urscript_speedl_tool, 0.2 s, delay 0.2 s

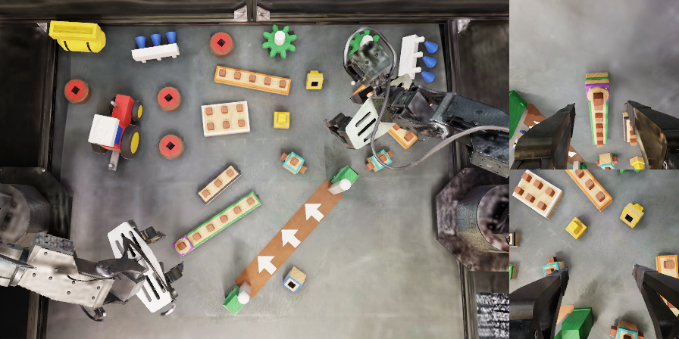R 153 729 195, -46 86 25, 73 21 65, 65. L -162 789 -58, 20 97 14, -55 -1 84, 54. Camera 861, 0 99 12, 100 1 0

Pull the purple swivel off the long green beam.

speedl(in_tool([-0.001, -0.005, 0.000, 0.00, 0.00, 0.00]), a=5) # right
rq_move(0) # right
speedl(in_tool([-0.008, -0.003, 0.034, 0.01, -0.01, -0.02]), a=5) # left
rq_move(47) # left
